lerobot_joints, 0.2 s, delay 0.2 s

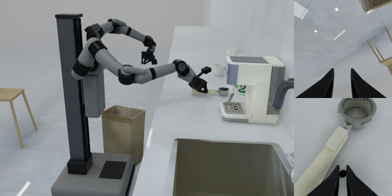R joints -55 24 -34 -77 54 52 -4, 655 -80 35, 62 39 -68, 51 -86 -2, 10. L joints -100 72 -112 -74 1 33 -87, 225 588 33, -48 26 -84, -69 -71 17, 23. Camera 484 -1691 573, -9 93 -34, 99 10 0
{"right_j1.pos": -55.2, "right_j2.pos": 23.7, "right_j3.pos": -34.3, "right_j4.pos": -77.3, "right_j5.pos": 53.9, "right_j6.pos": 52.1, "right_j7.pos": -3.8, "right_grip.pos": 11, "left_j1.pos": -100.4, "left_j2.pos": 72.5, "left_j3.pos": -111.6, "left_j4.pos": -73.7, "left_j5.pos": 1.2, "left_j6.pos": 32.7, "left_j7.pos": -87.5, "left_grip.pos": 26}

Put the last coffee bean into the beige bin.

{"right_j1.pos": -55.5, "right_j2.pos": 31.4, "right_j3.pos": -32.7, "right_j4.pos": -87.1, "right_j5.pos": 61.2, "right_j6.pos": 55.6, "right_j7.pos": 0.4, "right_grip.pos": 3, "left_j1.pos": -100.4, "left_j2.pos": 72.5, "left_j3.pos": -111.6, "left_j4.pos": -73.7, "left_j5.pos": 1.2, "left_j6.pos": 32.7, "left_j7.pos": -87.5, "left_grip.pos": 28}
